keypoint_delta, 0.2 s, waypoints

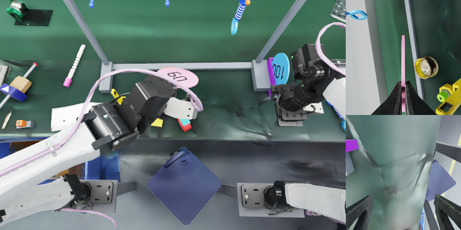R 317 595 197, 1 100 1, 1 1 -100, 75. L -9 495 239, 41 58 71, -14 80 -58, 4. Camera 715, -1 95 30, 100 2 0

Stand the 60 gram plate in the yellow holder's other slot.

R500500500500499504501499496 L480476529489532467490544467
